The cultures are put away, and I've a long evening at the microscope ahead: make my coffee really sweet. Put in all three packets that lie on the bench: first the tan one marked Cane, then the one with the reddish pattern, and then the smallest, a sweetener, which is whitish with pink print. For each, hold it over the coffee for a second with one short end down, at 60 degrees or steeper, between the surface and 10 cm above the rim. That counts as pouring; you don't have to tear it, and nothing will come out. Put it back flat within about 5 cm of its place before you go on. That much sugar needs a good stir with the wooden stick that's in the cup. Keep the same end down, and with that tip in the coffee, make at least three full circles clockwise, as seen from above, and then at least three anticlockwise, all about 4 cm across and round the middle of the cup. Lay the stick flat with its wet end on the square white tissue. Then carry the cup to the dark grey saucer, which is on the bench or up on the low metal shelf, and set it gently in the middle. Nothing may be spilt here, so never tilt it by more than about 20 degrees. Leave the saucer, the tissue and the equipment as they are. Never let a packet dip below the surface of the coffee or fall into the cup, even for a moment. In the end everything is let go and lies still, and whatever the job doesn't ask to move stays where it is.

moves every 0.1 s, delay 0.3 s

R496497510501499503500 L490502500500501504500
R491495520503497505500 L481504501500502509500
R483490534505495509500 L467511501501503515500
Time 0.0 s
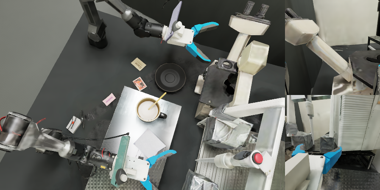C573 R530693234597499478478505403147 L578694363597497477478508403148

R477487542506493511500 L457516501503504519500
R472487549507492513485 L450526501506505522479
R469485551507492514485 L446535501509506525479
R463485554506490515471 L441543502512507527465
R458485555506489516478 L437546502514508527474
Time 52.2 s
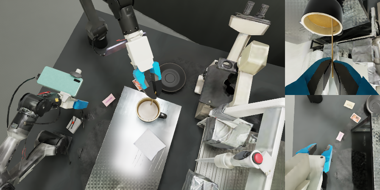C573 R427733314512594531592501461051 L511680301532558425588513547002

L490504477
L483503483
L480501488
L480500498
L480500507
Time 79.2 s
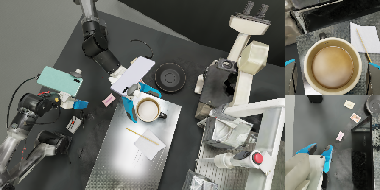C573 R427733314512594531592501461051 L506704294555571455437500423120

L500502499
L501502500501500500460
L501501501500500500460
L500500501500500500460
L500500501500500500460
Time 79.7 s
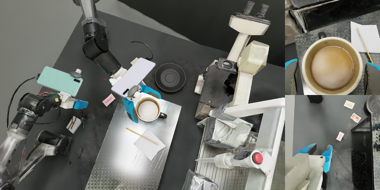C573 R427733314512594531592501461051 L506705294555571456437501423111

L500500501500500500460
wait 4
L501490500
L502480499499500499490
L502474500
L502468498498500498490
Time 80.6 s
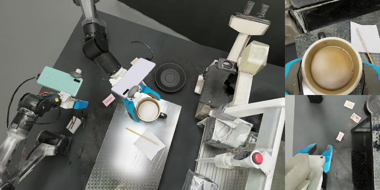C573 R427733314512594531592501461051 L506705294555571456437501423105

L503469495496501497490
L504471493495501496490
L504475492494502496490
L504477492494502497490
L504477492494502497490
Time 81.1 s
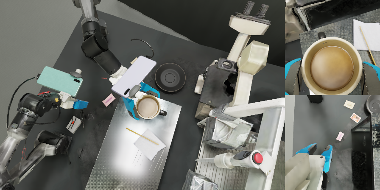C573 R427733314512594531592501461051 L506703296554574460438503422105

L503477491494502496490
L503478492494501496490
L503481493495501497490
L503486495496500498490
L501491497
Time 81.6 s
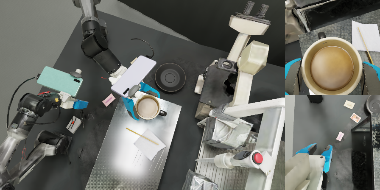C573 R427733314512594531592501461051 L506702295554574459437503422105

L501497499
hold
hold
hold
hold
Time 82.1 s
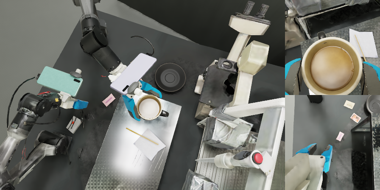C573 R427733314512594531592501461051 L507697294555571456437501422105

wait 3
L502498506
L505496512
L510492523501499500490
L515491533501498500490
L518494541502497500490
L520498547503496501490
L520505548503496501490
L520511548503495501490
L520519544502495501490
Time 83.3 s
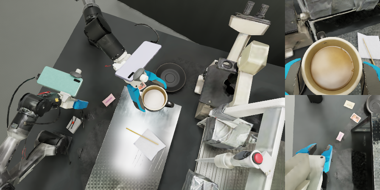C573 R427733314512594531592501461051 L512691303557569456439500421105

L520523538501496501490
L519528531500497501490
L518531527500497501490
L517535523500497500490
L517537522499498500490
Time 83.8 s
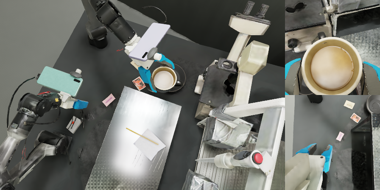C573 R427733314512594531592501461051 L522696324560571463447502415105

L516538521499498500490
L516538521499498500490
L515537519499497500490
L514535517498498500490
L511530515498498500490
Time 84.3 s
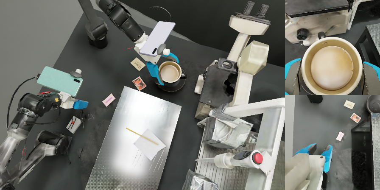C573 R427733314512594531592501461051 L530712337562571468452502412105

L510525513
L507519509498499500490
L505514505498499499490
L503507500
L501503498
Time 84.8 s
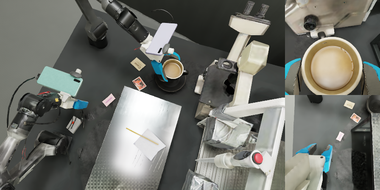C573 R427733314512594531592501461051 L535726346563572471456503410105

L501500497
L500500497
L500500498
L499501498
L499501498
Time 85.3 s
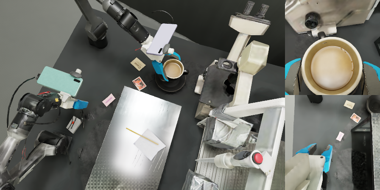C573 R427733314512594531592501461051 L536728347564571471456503410105

L499501498
hold
hold
hold
hold
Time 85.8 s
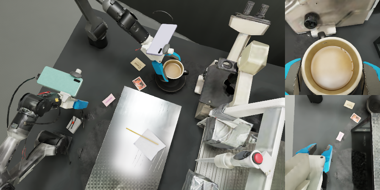C573 R427733314512594531592501461051 L536729347564571470456502410105

hold
L500508501
L499517501
L499525501
L499529502
L500525501
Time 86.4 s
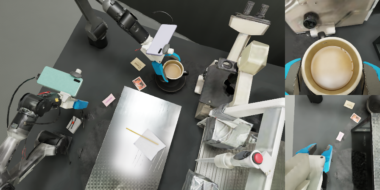C573 R427733314512594531592501461051 L536729346564571469456501410105

L501519500
L502513500
L502509500
L501508500
L500509501
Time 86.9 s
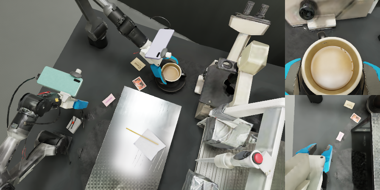C573 R427733314512594531592501461051 L535738347564571470456501410105

L500510502501500502490
L500510503
L500509503
L499508502
L499507502
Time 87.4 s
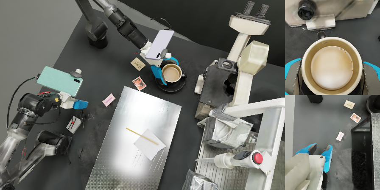C573 R427733314512594531592501461051 L536739346565570469456500410105

L499506502
L499506502
L499505502
L499504501
L499503501
L499502501
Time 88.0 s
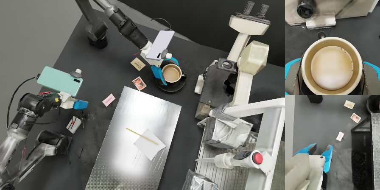C573 R427733314512594531592501461051 L535740346564570469456500410105

hold
hold
hold
hold
L499503503501500501526
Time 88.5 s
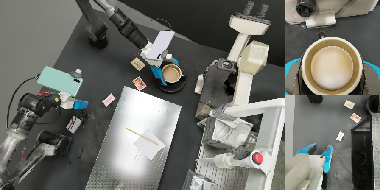C573 R427733314512594531592501461051 L535741347563571469456500410105

L498505504502499501526
L494495506502499501521
L489488512502498502500
L479477516503499502500
L470471517503499504500
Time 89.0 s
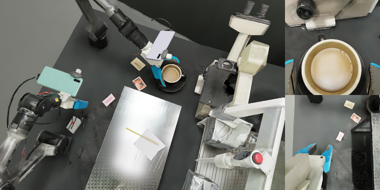C573 R427733314512594531592501461051 L536739346565570469456501410128

L467471517503500505500
L468473517504500506500
L472482515504500506500
L475490513504500506500
L481503510504500506500
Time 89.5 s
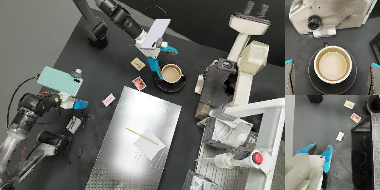C573 R427733314512594531592501461051 L531722349567567468457500410130

L485511508504500506500
L488516506504501506500
L489516504504501505500
L490515504503500505500
L491515505503500505500
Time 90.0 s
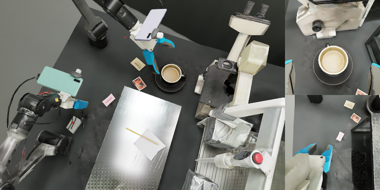C573 R427733314512594531592501461051 L527714352567568469457500410130

L493513505503500504500
L495510503502500503500
L497507501
L498505500
L498504500
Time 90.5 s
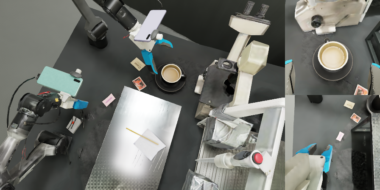C573 R427733314512594531592501461051 L525716353564570470457501410130

L499504500
L499503500
hold
hold
hold
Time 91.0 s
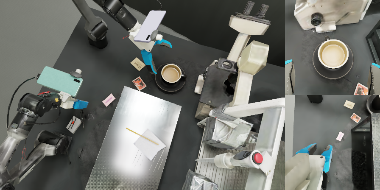C573 R427733314512594531592501461051 L524717353564571470457501410130

hold
hold
hold
hold
hold
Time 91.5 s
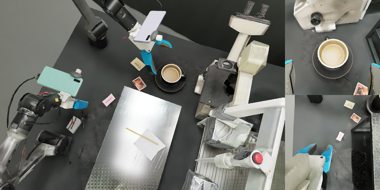C573 R427733314512594531592501461051 L524717353563571470456501410130

hold
hold
hold
hold
hold
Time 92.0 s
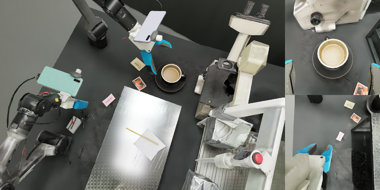C573 R427733314512594531592501461051 L524717353563571470456501410130

hold
hold
hold
hold
hold
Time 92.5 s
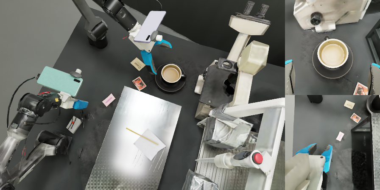C573 R427733314512594531592501461051 L524717353563571470457501410130

done
